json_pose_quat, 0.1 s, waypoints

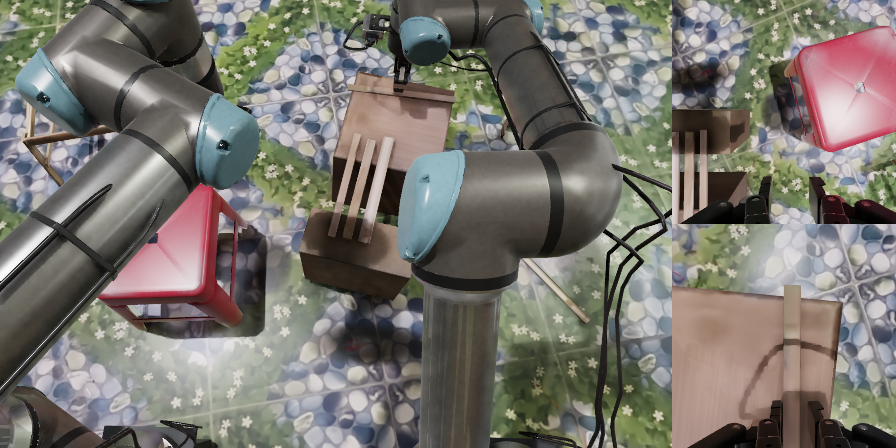R 797 -137 290, -1 0 -100, 99 -13 -1, 25. L 503 178 523, 0 1 -100, 22 98 1, 34. Camera 124 -25 1156, 36 2 -93, 3 -100 -1
{"right": {"position": [0.797, -0.137, 0.290], "rotation": [0.001, -0.752, -0.660, 0.003], "gripper": 0.025}, "left": {"position": [0.503, 0.178, 0.523], "rotation": [0.000, 0.109, 0.994, 0.004], "gripper": 0.034}}

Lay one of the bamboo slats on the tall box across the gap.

{"right": {"position": [0.796, -0.138, 0.285], "rotation": [0.000, -0.748, -0.664, 0.002]}, "left": {"rotation": [0.002, 0.106, 0.994, 0.001]}}
